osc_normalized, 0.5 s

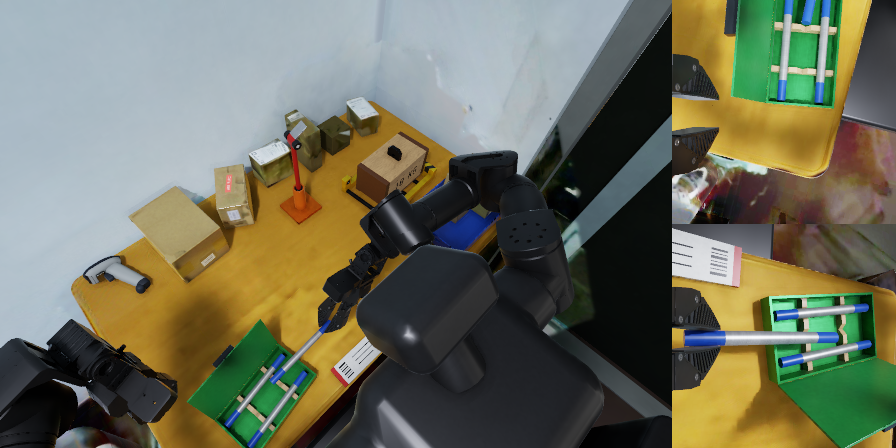R 270 -13 89, 0 54 -84, 100 5 4, 16. L 335 350 220, -8 -2 -100, -25 97 0, 27. Camera 21 188 1002, 41 -38 -83, -68 -73 0

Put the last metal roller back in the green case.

[-0.007, 0.461, -0.066, 0.033, 0.041, 0.117, 1.00, 0.000, 0.000, 0.000, 0.000, 0.000, 0.000, 0.50]
